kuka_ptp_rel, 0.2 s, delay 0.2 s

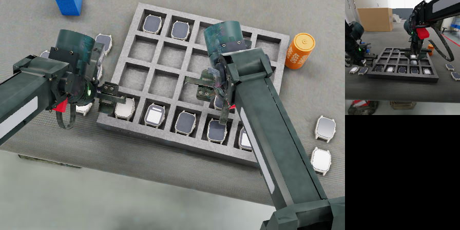R joints 24 149 137 -60 8 25, 520 -36 54, 27 -1 -96, 2 100 0, 41. L joints -6 120 81 -31 -1 -1, 456 236 49, 31 -2 -95, 2 100 -1, 50. Camera 178 1 803, 34 8 -94, 22 -97 0

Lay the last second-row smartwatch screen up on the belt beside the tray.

R: GRIP(40.2)
L: PTP_REL {A1 0.08, A2 -0.01, A3 -0.01, A4 0.00, A5 0.03, A6 0.07}
L: GRIP(50.9)
